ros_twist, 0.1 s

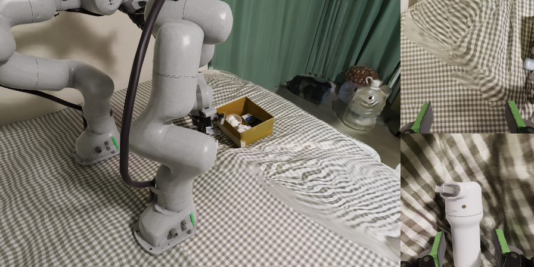R 335 -39 4, -5 -24 -97, -72 -67 20, 62. L 355 310 414, 51 1 -86, -4 -100 -4, 87. Camera -293 -703 808, 53 58 -63, 74 -68 -1

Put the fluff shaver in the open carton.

right_twist: {linear: {x: 0.000, y: 0.000, z: 0.000}, angular: {x: 0.00, y: 0.00, z: 0.00}}
right_gripper: {position: 0.063}
left_twist: {linear: {x: 0.000, y: 0.000, z: 0.000}, angular: {x: 0.00, y: 0.00, z: 0.00}}
left_gripper: {position: 0.087}
